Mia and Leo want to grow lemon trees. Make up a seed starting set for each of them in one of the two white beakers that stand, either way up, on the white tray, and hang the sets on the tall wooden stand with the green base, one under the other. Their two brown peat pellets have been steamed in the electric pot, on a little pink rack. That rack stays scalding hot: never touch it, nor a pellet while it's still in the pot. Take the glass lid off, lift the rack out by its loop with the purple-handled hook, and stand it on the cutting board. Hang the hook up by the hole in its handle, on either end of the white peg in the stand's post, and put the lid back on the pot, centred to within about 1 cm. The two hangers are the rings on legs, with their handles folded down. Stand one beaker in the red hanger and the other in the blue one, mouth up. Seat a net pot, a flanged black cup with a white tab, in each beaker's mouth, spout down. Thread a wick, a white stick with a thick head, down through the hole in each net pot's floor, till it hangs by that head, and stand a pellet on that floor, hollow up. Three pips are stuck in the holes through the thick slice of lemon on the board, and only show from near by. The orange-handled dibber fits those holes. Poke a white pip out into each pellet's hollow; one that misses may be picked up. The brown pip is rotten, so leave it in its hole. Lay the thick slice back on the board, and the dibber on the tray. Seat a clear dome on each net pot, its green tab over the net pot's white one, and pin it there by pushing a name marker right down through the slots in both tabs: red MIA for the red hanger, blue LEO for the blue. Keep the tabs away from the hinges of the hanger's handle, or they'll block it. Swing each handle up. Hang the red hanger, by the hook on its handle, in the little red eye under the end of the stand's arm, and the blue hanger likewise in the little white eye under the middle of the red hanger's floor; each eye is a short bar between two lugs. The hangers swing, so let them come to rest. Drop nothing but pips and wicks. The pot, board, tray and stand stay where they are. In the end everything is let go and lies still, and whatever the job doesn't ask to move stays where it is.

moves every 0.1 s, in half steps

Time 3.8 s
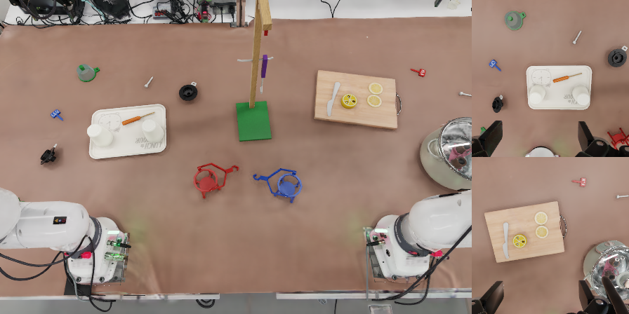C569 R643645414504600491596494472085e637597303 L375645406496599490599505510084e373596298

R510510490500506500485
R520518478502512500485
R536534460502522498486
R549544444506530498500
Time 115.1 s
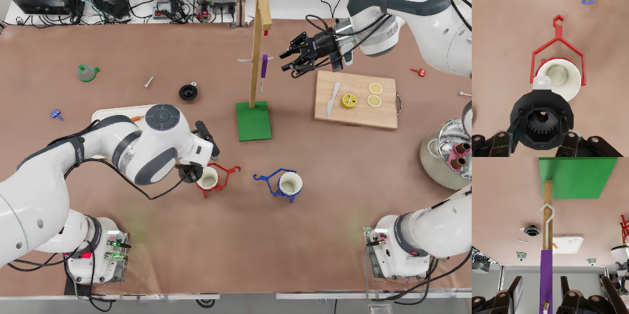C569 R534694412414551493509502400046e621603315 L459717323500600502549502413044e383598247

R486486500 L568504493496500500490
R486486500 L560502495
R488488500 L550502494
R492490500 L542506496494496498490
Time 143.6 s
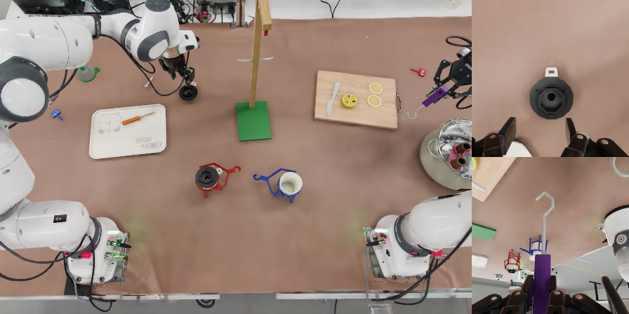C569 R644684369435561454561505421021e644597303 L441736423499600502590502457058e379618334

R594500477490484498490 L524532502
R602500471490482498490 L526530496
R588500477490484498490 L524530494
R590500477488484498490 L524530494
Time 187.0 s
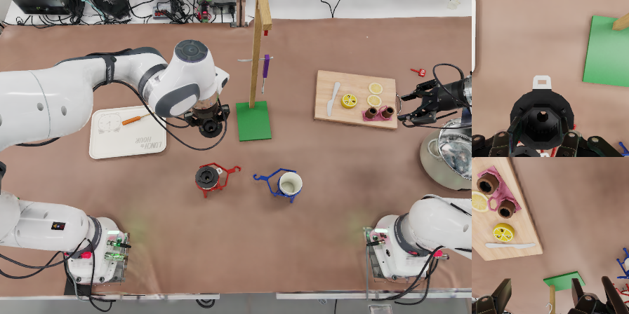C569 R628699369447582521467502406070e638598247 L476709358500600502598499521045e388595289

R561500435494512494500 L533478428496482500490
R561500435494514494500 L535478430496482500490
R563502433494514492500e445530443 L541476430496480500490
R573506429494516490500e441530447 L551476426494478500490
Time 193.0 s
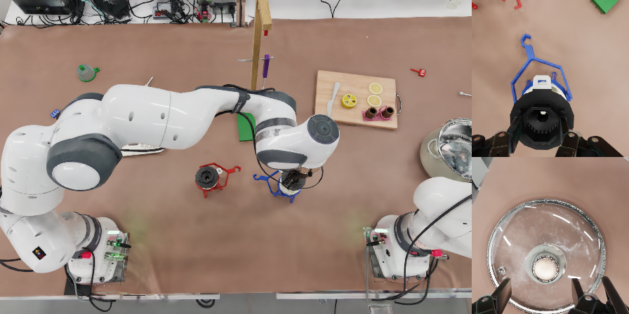C569 R760733298501600499415500447070e663598288 L543721318499600500565500576044e426623310

R494506494
R494506494
R494504498
R494504502
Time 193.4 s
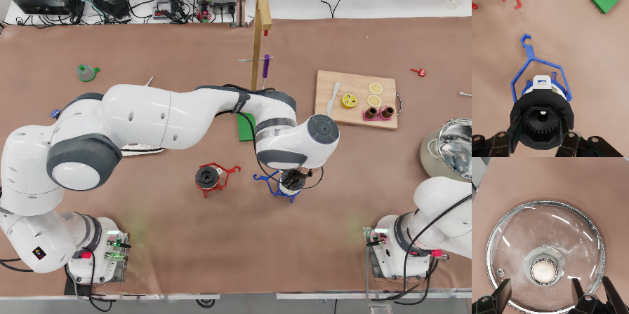C569 R760733296500600500415500448070e664598288 L543721318499600500565500576044e426623310

R494502504
R494502504
R496500502
R496500500
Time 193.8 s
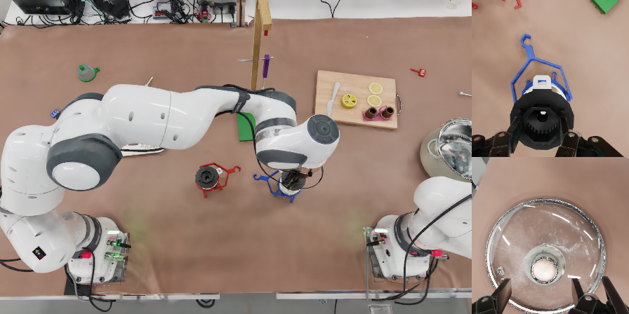C569 R760734297500600500415500448070e664598288 L543721318499600500565500576044e426623310

R496500498
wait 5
L500510500
L498520500
L498530500500498500490
L498540498
L502544496
L506546496
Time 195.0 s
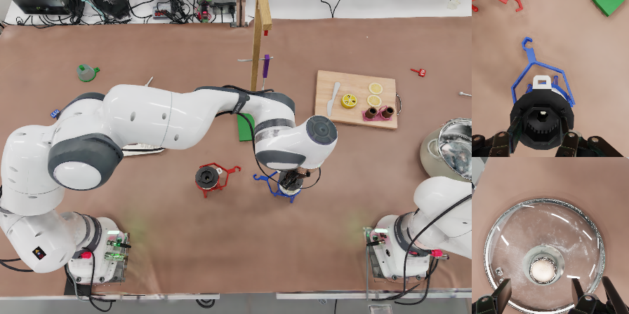C569 R760734297500600500415500448070e664598288 L542724318498600500565501576044e426623310

L510546494
L512542496
L512538496
L512536496
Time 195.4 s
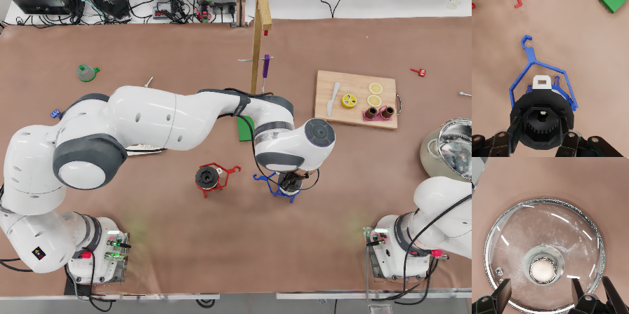C569 R760734297500600500415500448070e664598288 L542727318498600499565502576044e427625310

L510534496
L510534498
L510530498
L510524498
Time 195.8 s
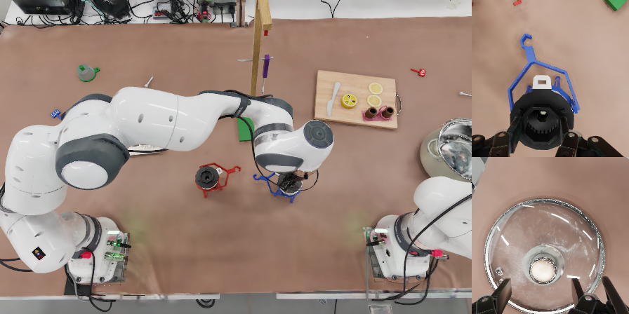C569 R760734297500600500415500448070e664598288 L542730318498600499565502576044e427625311

L512520498
L512518498
L512518498
L510518500
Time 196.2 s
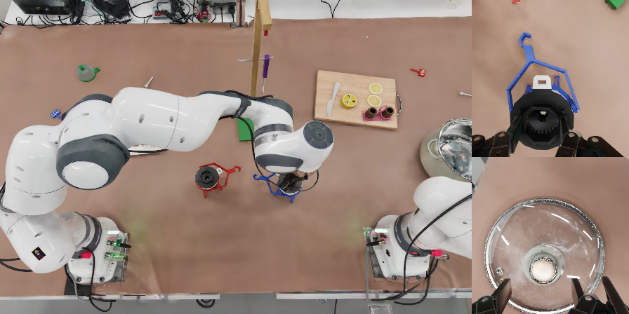C569 R760734297500600500415500448070e664598288 L542730318498600499565502576044e428626311

L508518500
L504512498
L502506500
hold
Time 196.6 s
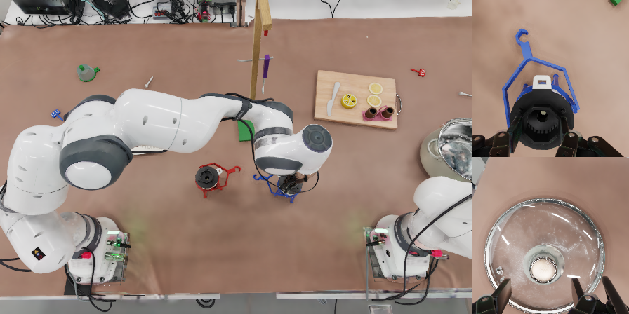C569 R760734297500600501415500448070e664598288 L543733318499600500565501576044e428626311

hold
hold
R502508502 L500498500500500500514
R506516504 L500498500500500500514
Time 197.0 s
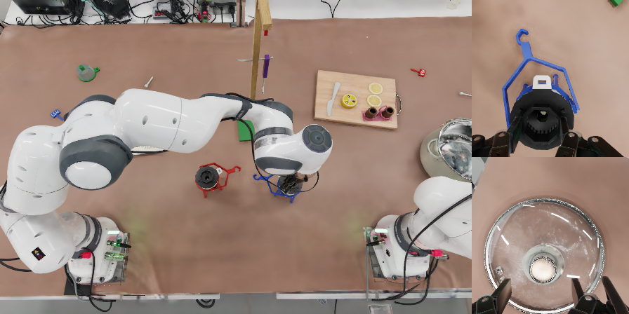C569 R759734297500600501415500448070e664598288 L543733318499600500565500576046e428626311

R506532504 L500484500500500500514
R508550504 L500472500500500500510
R510558502 L500454500
R514558500 L498442500
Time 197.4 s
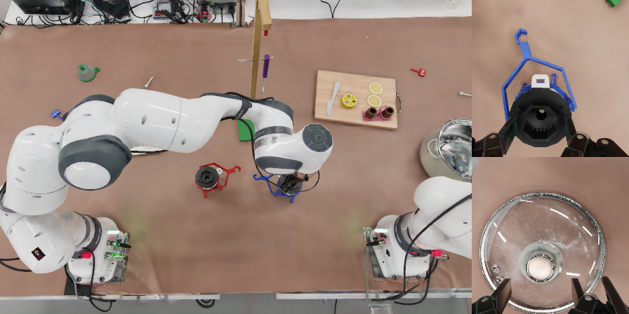C569 R758737298499600502415500448070e665599289 L544731318501600501565499576058e428626310

R518552498 L496442498
R520546496 L492446494
R520542496 L488454492496500506500
R520538496 L488460490494500506500
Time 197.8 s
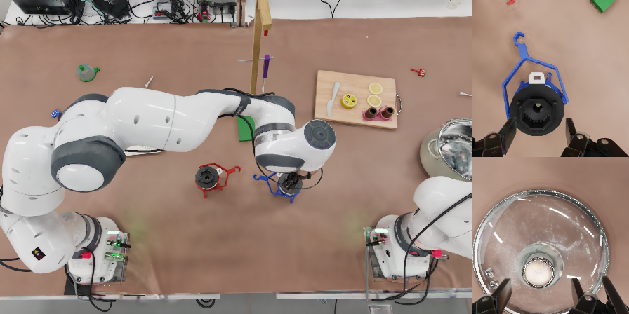C569 R758741298499600502415500448070e667600291 L545725319502600503565497576058e427624309

R520536496 L488466488494500506500
R520536496 L490474488494500506500
R520538496 L488480486492500506500
R520540496 L488482486492500506500
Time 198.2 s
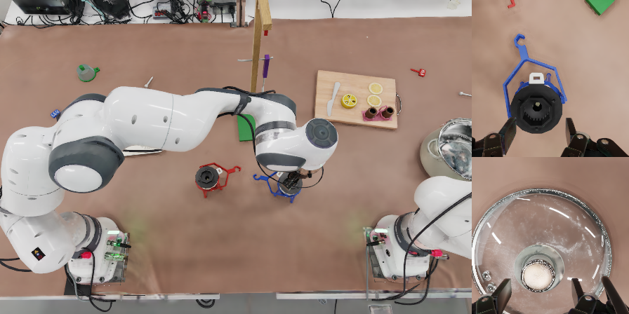C569 R758743298499600502415500448070e669601292 L545723320501600503565497576058e426623309

R518538496 L490484486492500504500
R518532496 L490484486492500504500
R518526496 L492484488494500504500
R520522496 L494488492
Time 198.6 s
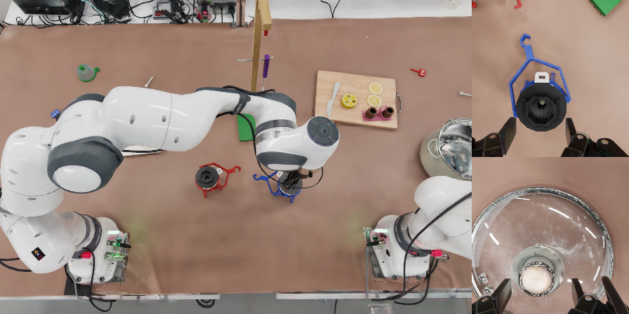C569 R758745298499600502415500448070e670602293 L544721318499600501563499577058e426623309

R520520498 L496494496
R518518496
R514514498
R512508500
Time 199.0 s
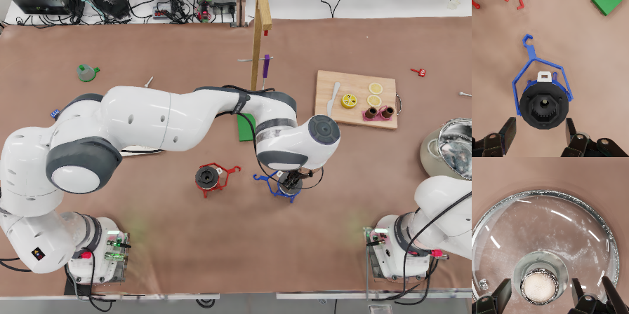C569 R760748297500600500415500448070e672603295 L543720318499600500564500577058e426622308

R508502500
R504498502
R500496500
R496496500
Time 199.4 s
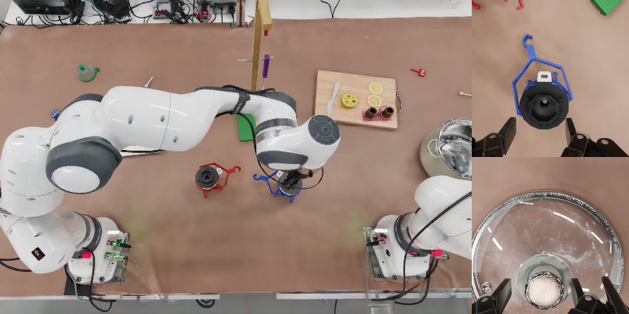C569 R761748297500600500415500448070e673604295 L543721318499600500564500576058e426622308

R494496500
R494496502
R494496502
R494496502
R494496502
R494496502
R494496502500500500460
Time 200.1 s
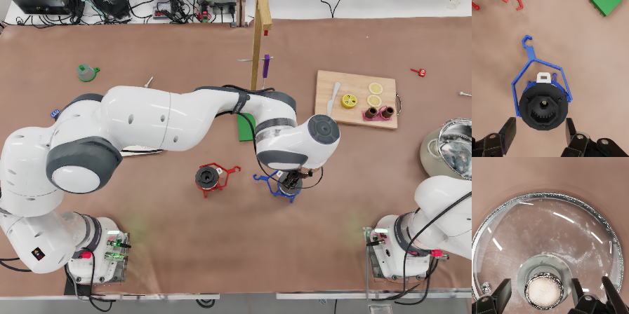C569 R761748297500600500415500448070e673604295 L543721318499600500564500577058e426622308

R494496502500500500460
R494496502500500500460
R494496502500500500460
R496496502500500500460
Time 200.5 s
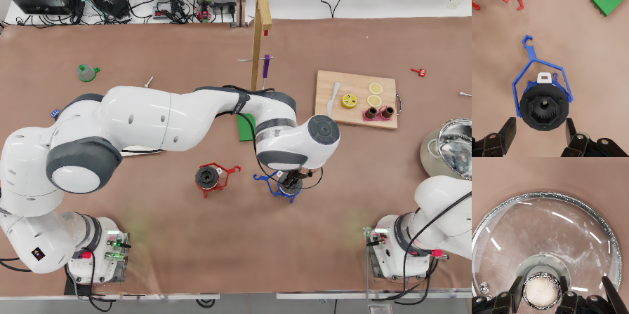C569 R761748297500600500415500448043e673604295 L543721318499600500564501576058e426622308

R496496502500500500460
R496496502500500500460
R498496502
R498496502
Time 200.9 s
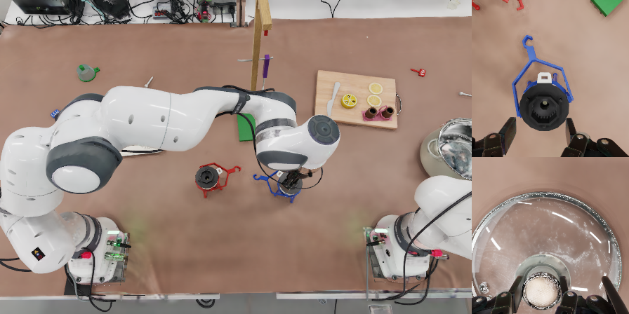C569 R760748297500600500415500448043e673604295 L543721318499600500564501576058e426622308

R500496502
R502496500
R504496500
R504496500
R504496498
R504496498
R504496498
